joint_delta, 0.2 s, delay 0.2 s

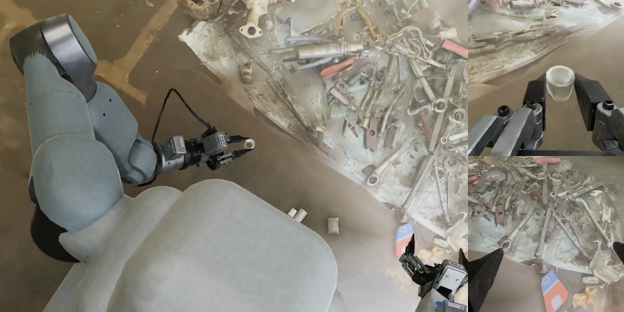R joints -121 50 44 114 33 -3 -6, 305 -341 224, 79 19 -58, 23 -97 1, 101. L joints 17 -45 109 -86 -53 -46 -35, 301 118 82, 63 -61 -48, -68 -73 4, 25. Camera 55 8 1467, 15 9 -99, 52 -85 0

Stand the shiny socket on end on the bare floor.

L670416312657608495516475
